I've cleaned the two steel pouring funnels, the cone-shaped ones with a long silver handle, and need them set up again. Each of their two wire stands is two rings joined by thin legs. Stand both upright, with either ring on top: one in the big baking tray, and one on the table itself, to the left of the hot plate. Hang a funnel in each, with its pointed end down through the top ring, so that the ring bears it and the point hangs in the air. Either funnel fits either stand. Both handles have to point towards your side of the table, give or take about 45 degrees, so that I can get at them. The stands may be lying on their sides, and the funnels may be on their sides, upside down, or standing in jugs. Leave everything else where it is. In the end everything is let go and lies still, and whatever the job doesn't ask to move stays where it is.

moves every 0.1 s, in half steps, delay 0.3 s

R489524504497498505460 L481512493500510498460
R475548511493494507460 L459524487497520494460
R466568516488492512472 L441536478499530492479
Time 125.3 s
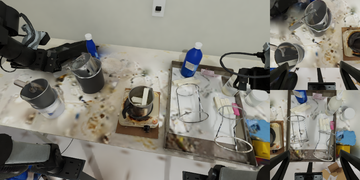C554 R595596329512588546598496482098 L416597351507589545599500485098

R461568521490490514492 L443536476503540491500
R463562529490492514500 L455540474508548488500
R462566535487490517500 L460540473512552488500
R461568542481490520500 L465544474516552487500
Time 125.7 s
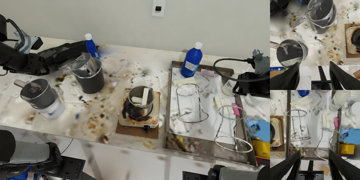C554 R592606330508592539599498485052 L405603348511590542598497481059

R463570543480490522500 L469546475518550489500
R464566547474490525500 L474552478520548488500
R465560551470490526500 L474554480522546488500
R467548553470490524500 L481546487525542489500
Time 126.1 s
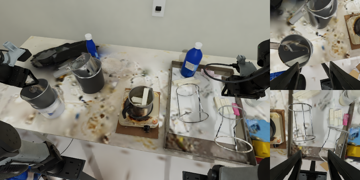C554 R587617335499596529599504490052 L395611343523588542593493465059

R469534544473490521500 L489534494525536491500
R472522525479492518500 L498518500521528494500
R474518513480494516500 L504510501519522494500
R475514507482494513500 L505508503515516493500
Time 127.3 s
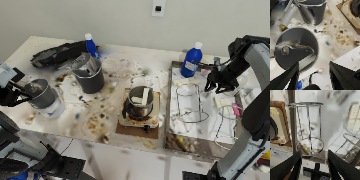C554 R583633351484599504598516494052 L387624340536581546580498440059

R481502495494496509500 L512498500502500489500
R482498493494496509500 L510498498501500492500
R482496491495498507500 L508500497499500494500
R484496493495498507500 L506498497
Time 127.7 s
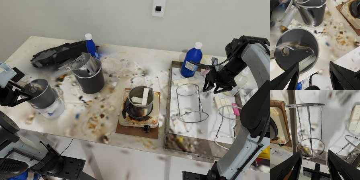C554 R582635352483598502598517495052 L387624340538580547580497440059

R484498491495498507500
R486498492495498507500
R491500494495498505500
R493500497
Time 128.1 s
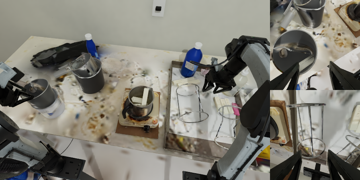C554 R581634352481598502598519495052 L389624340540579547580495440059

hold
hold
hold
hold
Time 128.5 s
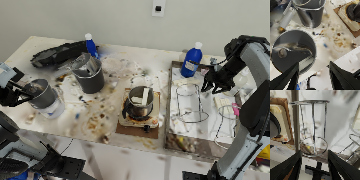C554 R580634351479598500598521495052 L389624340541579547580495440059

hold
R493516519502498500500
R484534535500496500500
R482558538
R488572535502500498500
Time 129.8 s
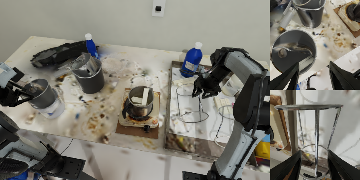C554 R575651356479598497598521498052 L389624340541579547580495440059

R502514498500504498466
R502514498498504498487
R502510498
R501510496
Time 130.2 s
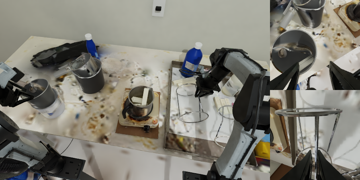C554 R575651357479598499598521498004 L389624340541579547580495440059

R503510495
R501480496
R501450496
R498424511507500495496
R494402523517498491496
R487394531526496489496
R485388529530496486496
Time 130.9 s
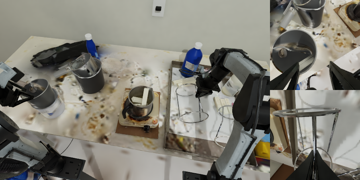C554 R575649357480598498598520497004 L389624340540579547580495440059

R491404518525498489496
R499418508521500492496
R504434501515502495496
R508444499514502498496
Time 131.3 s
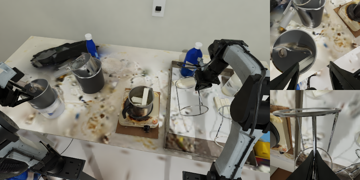C554 R572641362484599506599516501004 L389624339540579547580495440059

R506446501514502498496
R504446501514502498496
R505450503514502498496
R505462503510502498496
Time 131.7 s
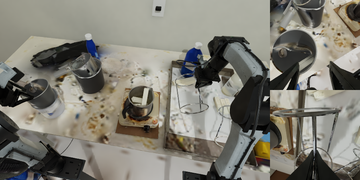C554 R572639362485599507599515501004 L389624339540579547580495440059

R505484503
hold
R500512500
R500512502
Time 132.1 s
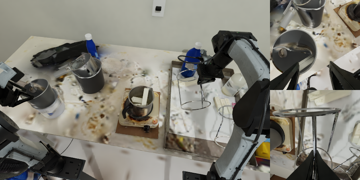C554 R572631362486598514599514502004 L389624340540579547580495440059

R500512502
R500512502
R498510502
R500510502
R500510502
R500510502
R500510502
R500506502
hold
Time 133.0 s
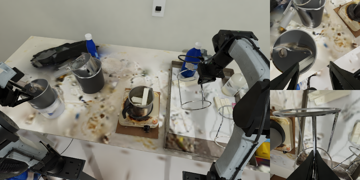C554 R572631362486598513599514501004 L389624340540579547580495440059

hold
hold
hold
R488474512510498500496 L508520511500502498500
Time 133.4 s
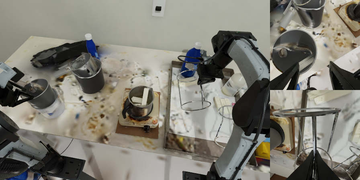C554 R572632362486598512599514501004 L389624340540579547580495440059

R478448522520498498496 L518540521
R472424534528498497496 L523556526501502496500
R462404537536496498496 L529562527
R460392536540498497496 L524552530
R463390529542500496496 L522546533
R460380526546502496496 L517532527
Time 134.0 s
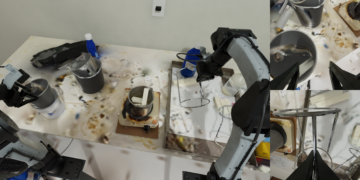C554 R569627366487597519599513503004 L391631342542579545578494438059

R458372524550502497496 L514524520
R458368526553502499496 L511516514
R464382525549502499496 L512512508
R472394523544504498496 L509506503
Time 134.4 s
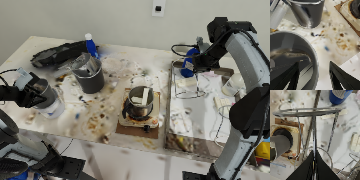C554 R563617369489594532599510506004 L394637346542579545578494438059

R465396523549504499496 L508502501502500500460
R456386524555506498496 L510502498502500498460
R441380523561506501496 L509502496500500498460
R435380522564506503496 L511502496500500498481
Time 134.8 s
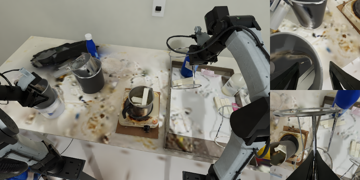C554 R557608371490589545599508507004 L394638348541578546579495438040

R428396519560506503496 L507504493498498498492
R426406519558506506496 L509502494499500496492
R426412519558506506496 L508502497499500496492
R425414514556506508496 L508482497
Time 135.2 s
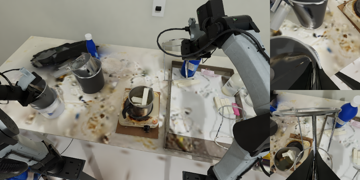C554 R545598371489578561599506510004 L394638348540579547579496438009

R425408510555506510496 L508462497
R424404508555506512496 L506444497
R423404502552504515496 L502418502
R426408495550502515496 L496396511507502503492
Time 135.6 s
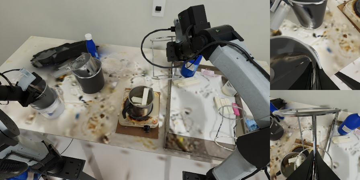C554 R531597370488570571599503514004 L395638347541579546579495439009

R427410491548502516496 L489386516512504508492
R428412485546502518496 L489384518514504510492
R428412483544502518496 L493390518512502510492
R431410480542502521496 L495396515510500508492
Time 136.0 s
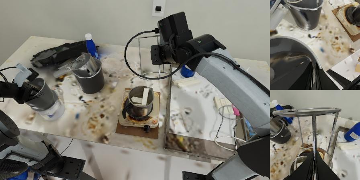C554 R517595367484561577598502519004 L397627345544579543580489441009

R433412478540500521496 L493406519510496512492
R432416474540500521496 L492414524513492516492
R434418471538500521496 L491422526514488520492
R433420469537502524496 L488440523513492518492
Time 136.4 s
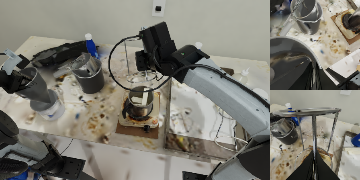C554 R503594362479554581597501525004 L397612346542579545581491442009

R433420469535502524496 L485454519515494518492
R436426471533502525496 L483464517515498518492
R435438469531502523496 L485466517517500517492
R433450469531502523496 L485466517517502517492
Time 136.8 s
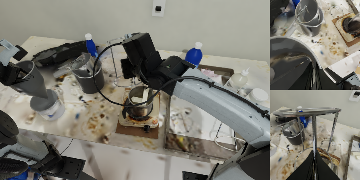C554 R490593355473547584595500531004 L397607348538580546584491446009

R431460468528502521496 L485466517519504517492
R427468468526504522496 L485466517519504517492
R427470468524504522496 L488472514517504515492
R431470468524504522496 L492482512512504510492
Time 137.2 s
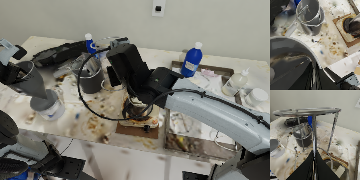C554 R479591346467539586593501536004 L397606348536581546585492447009

R435476469524506522496 L495494507507502507492
R438480471525508524496 L497500505
R438484473525508524496 L498502502
R441496476524510522496
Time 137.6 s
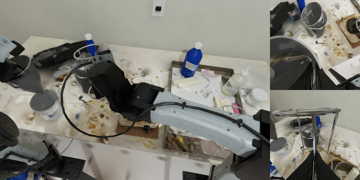C554 R466595339462534586591499540004 L396602350532579552584501446009

R443502480524512522496 L500504500
R448504483524514522496 L500504498
R458514493524516522496 L502504498
R468520502522518522496 L500504498
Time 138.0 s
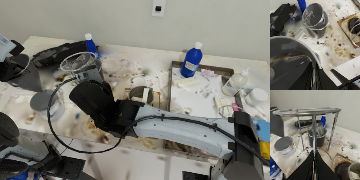C554 R456602332461529587591498541004 L395602350532579552584502446009

R475524509522520522496 L502504498
R484528515522522522496 L502504498
R489530516520522523496 L502504500
R495530517520522523496
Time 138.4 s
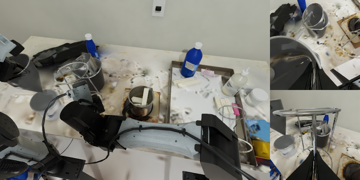C554 R448614331464523590592495538004 L395602350531579552584502446009

R504530522520522523496
R511532525518524521496
R517532525518524521496
R524534530516524521496
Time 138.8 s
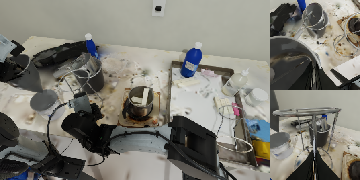C554 R446628333470518594595494532004 L395602350532579552584502446009

R528530530516522520496
R530522531513522518496
R530512531513520518496
R525502524513518518496
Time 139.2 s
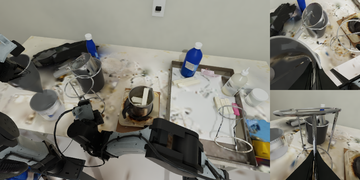C554 R447641335475514596596493526004 L395602350532579552584502446009

R522498518511514518496
R519496513511512516496
R518492511509510517496
R516488511509510515496
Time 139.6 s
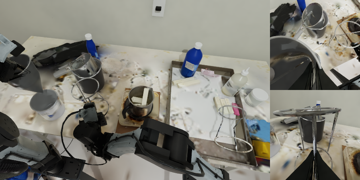C554 R449647338480511597598493521004 L395602350532579552584502446009

R516490511507510515496
R514492510506510513496
R514496510506510513496
R514494510506510513496
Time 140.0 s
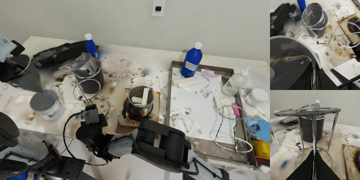C554 R450650338480510598598494520004 L395602350532579552584502446009

R514488510506510513496
R512480508506508513496
R512476508507508515496
R512474508507508515496
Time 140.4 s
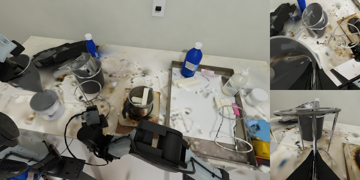C554 R450653338481510598598493520004 L395602350532579552584502446009

R512476508506508513496
R512480508506508511496
R509484506505506507496
R505490503503504506496
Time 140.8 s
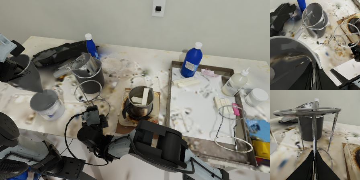C554 R450651339482509598598496518004 L395602350532579552584502446009

hold
hold
R498502498
R498504498
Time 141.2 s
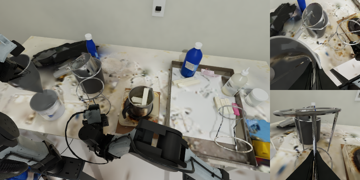C554 R452649340485506599599500515004 L395602350532579552584502446009

R498504498
R498504498
R498504498
R498504498
R498504498
R498504498
R497518496
R497534496500496498496
R497540496
R498536498
R496520499
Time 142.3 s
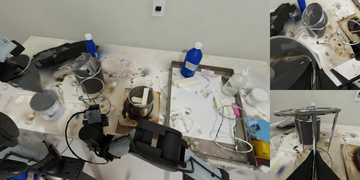C554 R452651340485506599599499515004 L395602350532579552584502446009

R496506499501496506496
R496502499501496506496
R496502499
R496500499501496504540
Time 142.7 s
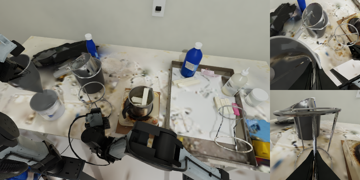C554 R452657340485507599599498515004 L395602350532579552584502446009

R496500499500496502540
R496502499500496500540
R498508498497496496516
R498508498497498496508
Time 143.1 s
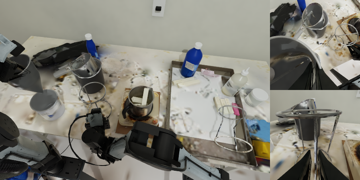C554 R452656339484505599599501516042 L395602350532579552584502446009

R500510498
R500508500
R500508500
R500506500
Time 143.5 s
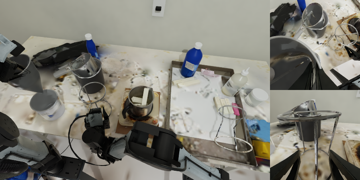C554 R452656339484505599599501516057 L395602350532579552584502446009

R502504500
hold
hold
R507494470
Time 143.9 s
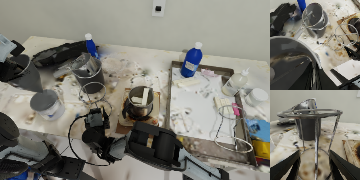C554 R452657339483506598599499517057 L395602350532579552584502446009

R512490441
R512486443
R503442438501498508494
R501400447501498514494
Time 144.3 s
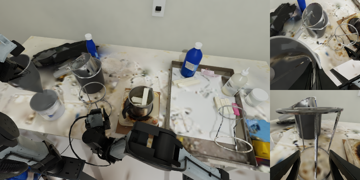C554 R453661337483508598598496517057 L395602350532579552584502446009

R504386457499500516500
R506378464497498517500 L502492502498498500492
R511388470494496513500 L507484503498494500492
R518400474491494506500 L511476504498490502492
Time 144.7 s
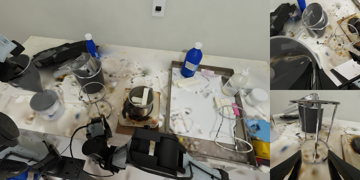C554 R454655328479510597598496522052 L395602350532579552584502446009

R528390475487492504500 L531442513496474503492
R537378471483488505500 L550410517496460503492
R554380474478486504500 L568396518498448498492
R565390478476488502500 L575402511499438492492
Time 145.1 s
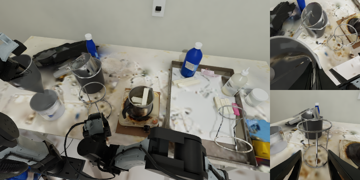C554 R456640324476512596597502524052 L398602351530581550586500448009

R573422489475490498500 L567428500495432485492
R578450494474492492500 L557446498495430483492
R571476501476496490500 L535460500496436487492
R574482505476498490500 L531460501500436488492
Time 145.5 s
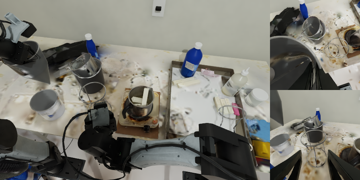C554 R464619320469520593595510530052 L414586355523580555592499462009

R578480506476498492500 L531458501504434491492
R588476513475500494500 L535462502508432490492
R594472515475502496500 L535468502510430488492
R593480518475504494500 L525478502512424486492
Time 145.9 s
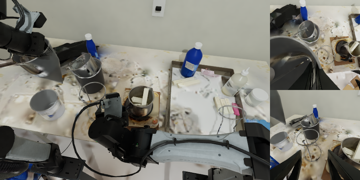C554 R475615322469532589595510529052 L427581355518580557598490482009

R589490518473506495500 L517480503516420487492
R587494523473508495500 L509488503518418487492
R584488525473508497500 L501496504520416486492
R582480528475508498500 L493510505520416488492
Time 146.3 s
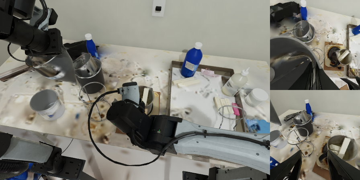C554 R489612327473544586596511524052 L440579352513579560598482503009

R578472528478508502500 L490518502523416490492
R578474527478510502500 L486522501525420493492
R578478527480510502500 L482522501528424495492
R578480525480510504500 L475522507526434499492
